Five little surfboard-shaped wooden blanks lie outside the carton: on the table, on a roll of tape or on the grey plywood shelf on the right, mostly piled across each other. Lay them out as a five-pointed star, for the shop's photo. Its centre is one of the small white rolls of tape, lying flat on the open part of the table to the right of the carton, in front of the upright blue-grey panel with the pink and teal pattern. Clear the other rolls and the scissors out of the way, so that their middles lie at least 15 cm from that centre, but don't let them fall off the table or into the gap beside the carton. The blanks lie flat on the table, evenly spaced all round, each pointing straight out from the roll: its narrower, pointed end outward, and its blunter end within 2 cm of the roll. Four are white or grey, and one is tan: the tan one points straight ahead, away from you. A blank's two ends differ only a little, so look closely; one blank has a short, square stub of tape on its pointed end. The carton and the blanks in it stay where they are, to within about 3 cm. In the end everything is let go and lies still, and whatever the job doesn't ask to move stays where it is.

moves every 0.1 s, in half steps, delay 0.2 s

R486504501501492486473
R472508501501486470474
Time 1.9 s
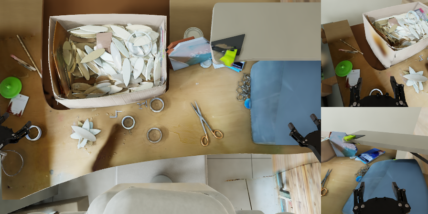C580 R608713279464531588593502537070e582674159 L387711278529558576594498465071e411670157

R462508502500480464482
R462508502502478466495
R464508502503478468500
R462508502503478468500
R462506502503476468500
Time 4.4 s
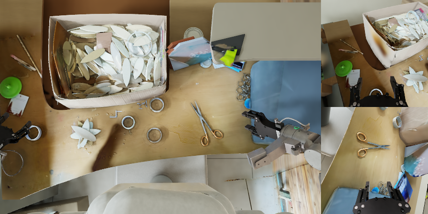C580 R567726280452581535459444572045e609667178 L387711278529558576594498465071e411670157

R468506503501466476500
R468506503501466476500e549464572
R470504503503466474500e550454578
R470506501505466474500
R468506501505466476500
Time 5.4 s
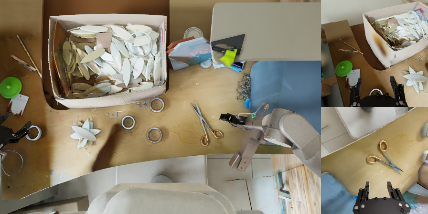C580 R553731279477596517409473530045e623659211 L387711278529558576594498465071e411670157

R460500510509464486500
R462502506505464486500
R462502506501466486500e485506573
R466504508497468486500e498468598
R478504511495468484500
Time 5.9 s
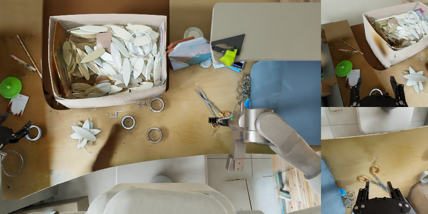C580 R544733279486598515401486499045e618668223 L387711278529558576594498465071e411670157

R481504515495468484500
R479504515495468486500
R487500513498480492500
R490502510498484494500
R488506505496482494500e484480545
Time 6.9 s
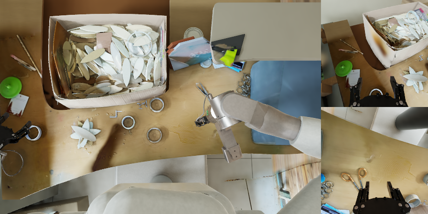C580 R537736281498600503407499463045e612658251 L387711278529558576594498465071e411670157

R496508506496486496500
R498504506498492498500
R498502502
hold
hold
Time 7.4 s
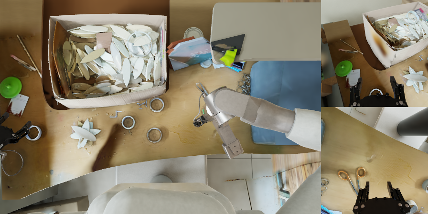C580 R536738281499600500411499455045e610656256 L387711278529558576594498465071e411670157

hold
R507502514500496500500
R513502527500492500500
R522502545502488498500
R524500553502488500500e499470516
R516500537502494500500e499466516
R520498533502494498500
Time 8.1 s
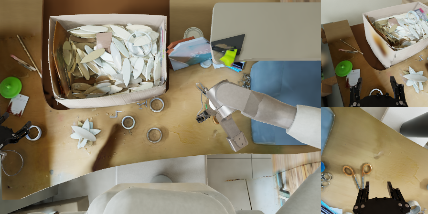C580 R539739287499600499415498447045e609654257 L387711278529558576594498465071e411670157

R515500529500492500500
R515500531500494500500
R511500526502496500500e497478512
R507500518502496500500e497472514
R511498518
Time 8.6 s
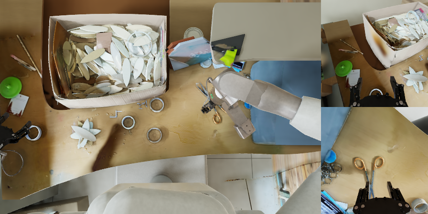C580 R542739294499600500418499443045e609650259 L387711278529558576594498465071e411670157

R507498516500496498500
R507500514
R505500514500496500500
R505500514e496474510
R502500508e497468512
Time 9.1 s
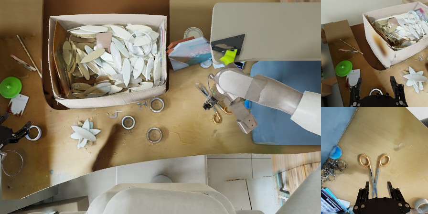C580 R544739297500600500420500440045e608647261 L387711278529558576594498465071e411670157

R506496508
R502498506
hold
hold
R500504500
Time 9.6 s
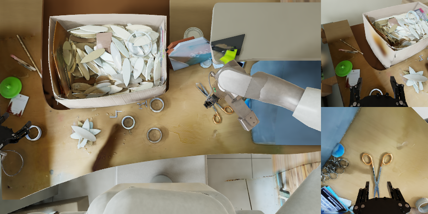C580 R545739298500600500420500440045e608644262 L387711278529558576594498465071e411670157

R500510502
R502514500
R500510500e494480508
R500508500e493474512
R504508508
R504510506
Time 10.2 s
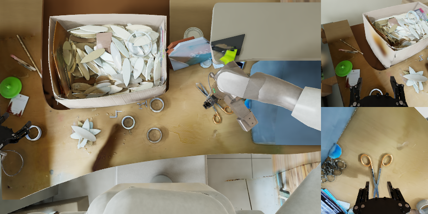C580 R545741298499600499420499440045e607643263 L387711278529558576594498465071e411670157

R502508502
R500510498e494482508
R500512498e491478512
R504510504
R502508504
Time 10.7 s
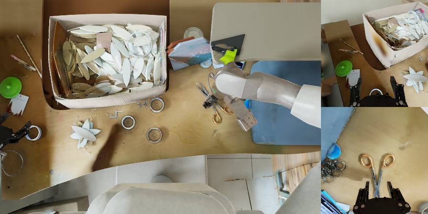C580 R545744298499600499420499440045e606641265 L387711278529558576594498465071e411670157

R500506502
R500506498e492484508
R500506498e492478510
R504504502
R502504502
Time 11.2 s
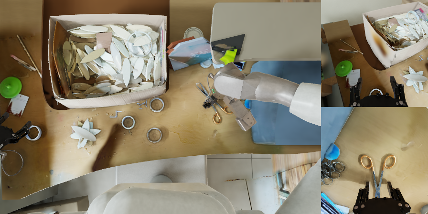C580 R545745299500600500420499440045e604639267 L387711278529558576594498465071e411670157

R500506502
R500506500
R500508498e490484508
R500508498e490480510
R500500500
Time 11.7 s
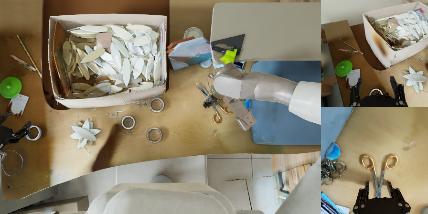C580 R545746299499600500420499440045e603637268 L387711278529558576594498465071e411670157

R500500500
hold
hold
R500500500500500500460
R500500500500500500460
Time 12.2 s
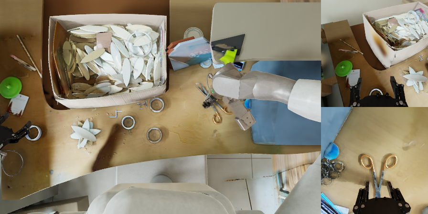C580 R545746299500600500420500440045e602635269 L387711278529558576594498465071e411670157

R500500500500500500467
R500500500500500500486
R500500500500500500493
R500500500500500500493
R500500500500500500493
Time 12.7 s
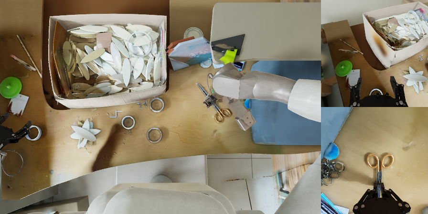C580 R545746299500600500420500440008e602635269 L387711278529558576594498465071e411670157

R500494500
R500486500
R500470500
R500460500
R500472502
R498488504
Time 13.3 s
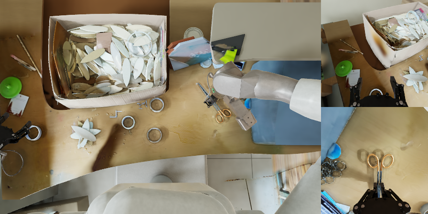C580 R545742299500600499420500440008e603633269 L387711278529558576594498465071e411670157

hold
hold
R506486494500506502493
R513472487500514502493
R531474473502524500493
R542482460502528500493
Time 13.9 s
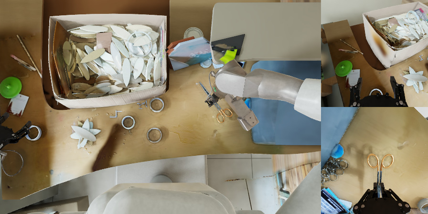C580 R546738298499600499417499444008e606631265 L387711278529558576594498465071e411670157

R552492448500530500493
R554496447500532500493
R536498460498522500493
R536500460498522502493
R544500456500528502493e545520424
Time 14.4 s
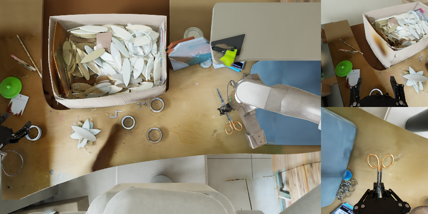C580 R557736287500600500406500466008e616630253 L387711278529558576594498465071e411670157

R538502460500524500493e537522434
R528508463500522502493
R530514463500522502493
R534516460498522500493
R519510475498514500493
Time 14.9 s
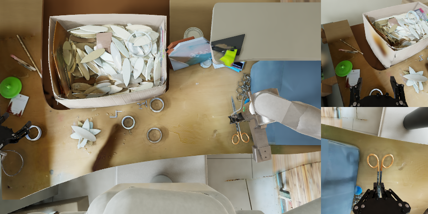C580 R566737279499600501401499486008e623632241 L387711278529558576594498465071e411670157

R509516484498508500493
R507522488500506500493
R509526488e504514490
R510522490498504500493
R504512492
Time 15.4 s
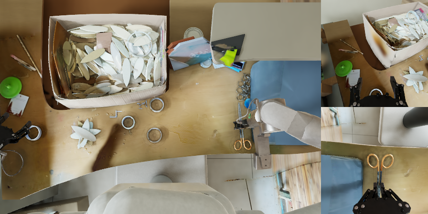C580 R569741275500600501400500493008e625634235 L387711278529558576594498465071e411670157

R502510496
R500510500
R502514500
R500512498
R500512498
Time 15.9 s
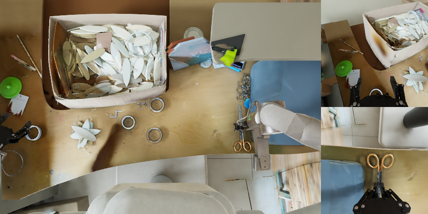C580 R570744275499600501400499495008e625635235 L387711278529558576594498465071e411670157

R500512498
R502508498500500500522
R502504498500502500522
R500502498500502500518
R500502496500500500505
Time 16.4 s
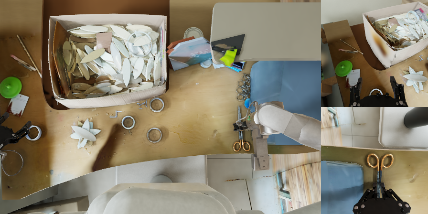C580 R570746275499600501400499495024e625636236 L387711278529558576594498465071e411670157

R500502496
R500502496
hold
hold
hold
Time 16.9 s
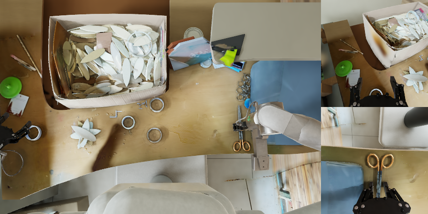C580 R570746274500600501400500495027e625636236 L387711278529558576594498465071e411670157

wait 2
R500482500500500500540
R498462500500500500540
R475450513504500500531
R449446524508500502512
R431464527508498502500
R427482527508498502500
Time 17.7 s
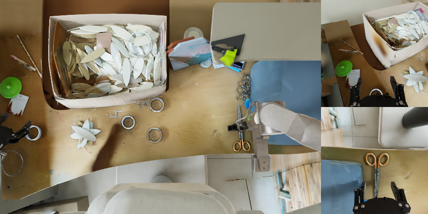C580 R566738275499600501400500496067e625635237 L387711278529558576594498465071e411670157

R425490523508496500500
R449494514506496500500e478512543
R447496512506496500500e474514543
R437498517506500500500
R423498520506498502500
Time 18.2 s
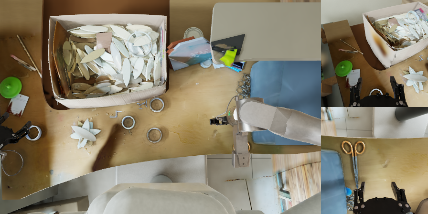C580 R551736280500600508400500496067e619636249 L387711278529558576594498465071e411670157

R447498516
R449498516504498500500
R437498521506500500500
R423496522508498500500
R447498514
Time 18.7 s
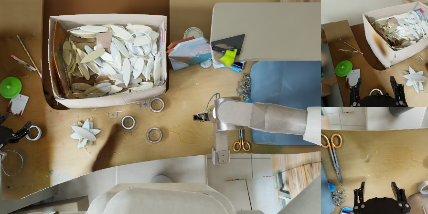C580 R535735284499599512400499496067e609637262 L387711278529558576594498465071e411670157

R447498516504498502500e450488544
R439498521506500500500e438486549
R427494527510498500500
R447496518506498500500
R447498516504498500500
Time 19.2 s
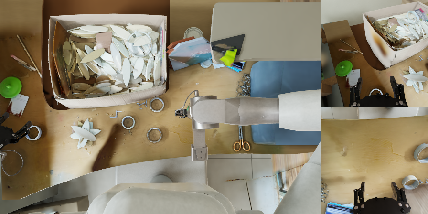C580 R520735288499598518400499496067e595637273 L387711278529558576594498465071e411670157

R437498519506500500500e430486535
R427496519508500502500e422480538
R449494520506498500500
R459500516504498500500
R461502516506500500500
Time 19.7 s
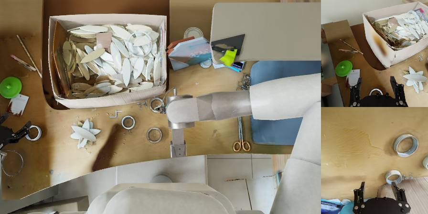C580 R506734292498598522400499495067e581636280 L387711278529558576594498465071e411670157

R460504512e449482516
R468504509e453474514
R479500515
R482500511504500500500
R484500507
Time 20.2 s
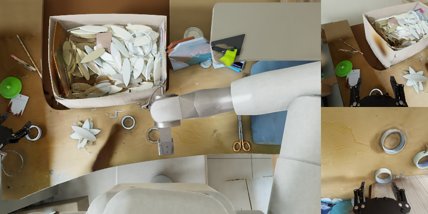C580 R499735294498597524400499495067e572634283 L387711278529558576594498465071e411670157

R484502505e474482505
R486502507502500500500e472478505
R488498511
R488498509
R490498506
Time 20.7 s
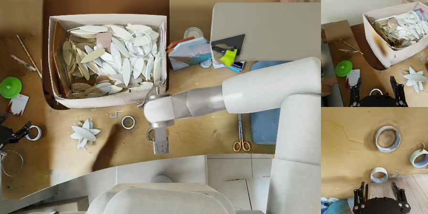C580 R495736295498597525400499495067e567632284 L387711278529558576594498465071e411670157

R494498504
hold
hold
hold
hold
hold
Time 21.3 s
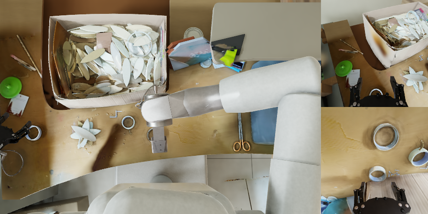C580 R494736296498597526400499496068e566632284 L387711278529558576594498465071e411670157

hold
R500508500
R500514500
R502520500
R502524500502500498500
R502526500
R502526496
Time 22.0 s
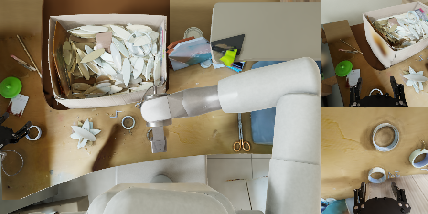C580 R494739296498596526400499496068e565633285 L387711278529558576594498465071e411670157

R502524498
R502522498
R502516500
R502512500
R500508500500500500475
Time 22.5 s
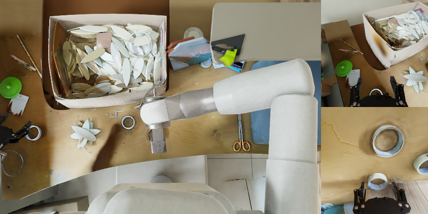C580 R494744296499596526400500495068e563636285 L387711278529558576594498465071e411670157

R500504500500500500475
R502502500500500500482
R502502500500500500493
R502502500500500500493
R502502500500500500493
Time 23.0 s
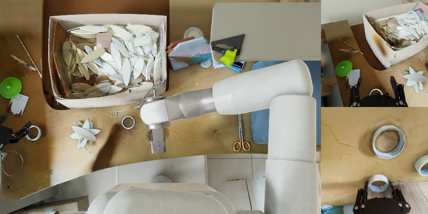C580 R494744296499596526400500495050e563636285 L387711278529558576594498465071e411670157

R502494500
R502488500
R500472500
R498458502
R498470502
R500486502
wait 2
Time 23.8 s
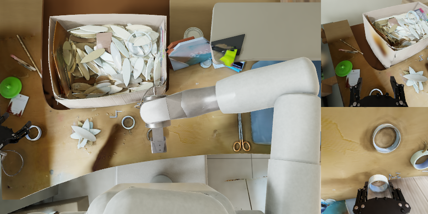C580 R494739295499597526400500495050e565633285 L387711278529558576594498465071e411670157

hold
R510484500
R520472497
R544472496
R564480491
R550490494
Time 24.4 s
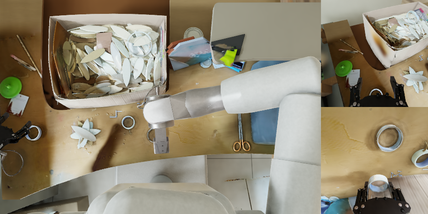C580 R498735295499596526400500495050e569631284 L387711278529558576594498465071e411670157

R552496494
R562498491e553478482
R578500488e567480475
R552500492
R552504492
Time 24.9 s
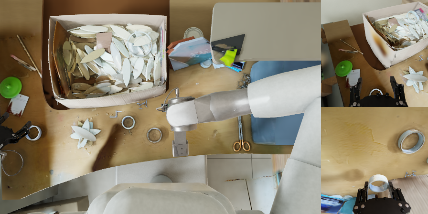C580 R514734293499596526400500495050e582626280 L387711278529558576594498465071e411670157

R560508491
R570510489
R550506492e559518467
R532516495e545534474
R520528491
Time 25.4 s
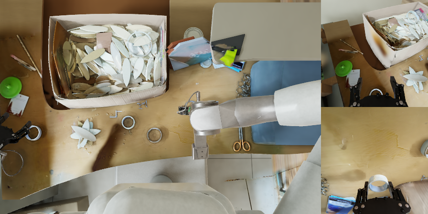C580 R527735291499596527400501495050e593626275 L387711278529558576594498465071e411670157

R518530491
R516526495
R510516498e517526487
R506514500e517530487
R500514498
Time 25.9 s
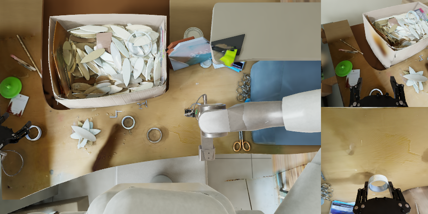C580 R531740290499596527400500495050e598631272 L387711278529558576594498465071e411670157

R500516500
R500514500
R500510500
R500510498e506518494
R500512500e506520494
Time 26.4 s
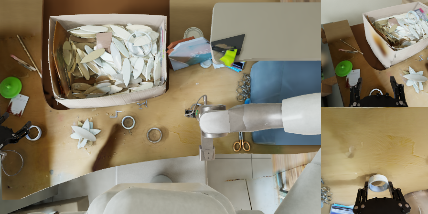C580 R531743290499596526400500496050e600635271 L387711278529558576594498465071e411670157

R500510500498500500520
R502504500500500500520
R500502502500500502515
hold
hold
